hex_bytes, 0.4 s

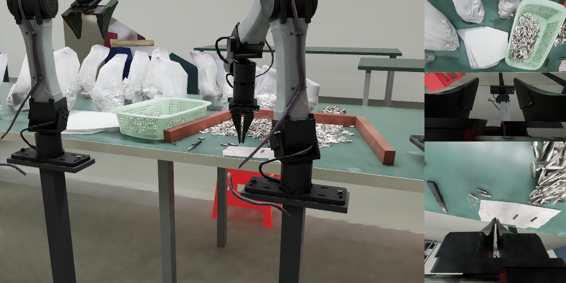R 78 301 1068, -2 100 8, 100 3 -8, 4. L -359 40 1280, 16 88 44, 94 1 -35, 87. Camera 340, 0 28 96, 100 0 0

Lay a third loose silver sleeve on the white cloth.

7CA80D8A37CA7637FBFFF800800800800800800000
